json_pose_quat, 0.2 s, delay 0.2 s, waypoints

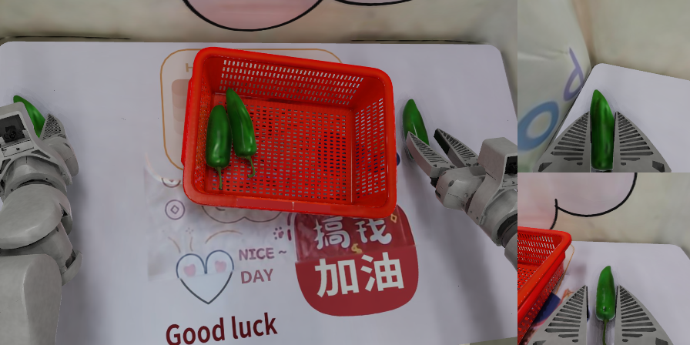R 526 -351 61, 77 0 -64, 0 -100 -1, 48. L 633 308 28, 67 15 -73, 22 -98 0, 39. Camera 328 129 799, 23 -21 -95, -17 -97 18
{"right": {"position": [0.526, -0.351, 0.061], "rotation": [0.002, -0.906, 0.003, -0.424], "gripper": 0.048}, "left": {"position": [0.633, 0.308, 0.028], "rotation": [0.040, -0.924, -0.103, -0.367], "gripper": 0.039}}

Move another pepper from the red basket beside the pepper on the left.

{"right": {"rotation": [0.001, -0.906, 0.003, -0.423], "gripper": 0.049}, "left": {"position": [0.628, 0.308, 0.038], "rotation": [0.039, -0.924, -0.102, -0.367], "gripper": 0.058}}
